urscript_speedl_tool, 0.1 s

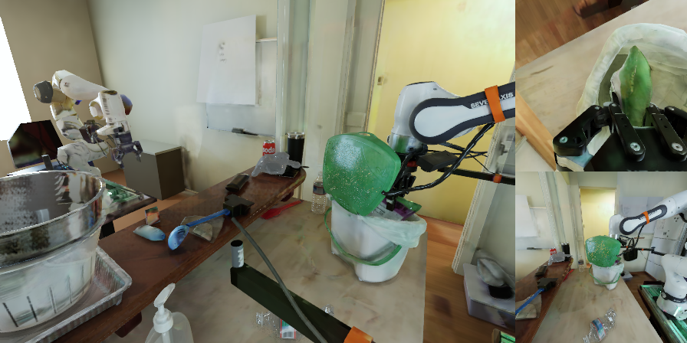R 407 354 690, -1 100 0, -85 -1 -52, 27. Camera 580, 0 34 94, 100 0 0

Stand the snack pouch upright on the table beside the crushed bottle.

speedl(in_tool([0.010, -0.020, -0.237, 0.00, 0.00, 0.00]), a=5)
rq_move(254)
